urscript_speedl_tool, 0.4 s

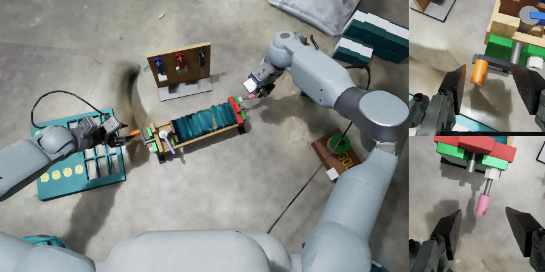R 186 1126 435, -14 99 -3, -61 -6 79, 50. L -272 1131 283, 50 80 32, 60 -6 -80, 49. Camera 1329, 0 97 23, 100 0 0

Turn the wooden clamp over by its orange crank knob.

speedl(in_tool([-0.033, 0.002, 0.037, -0.01, 0.09, 0.42]), a=5) # right
rq_move(128) # right
speedl(in_tool([-0.048, -0.017, 0.017, -0.19, 0.08, 0.36]), a=5) # left
rq_move(131) # left
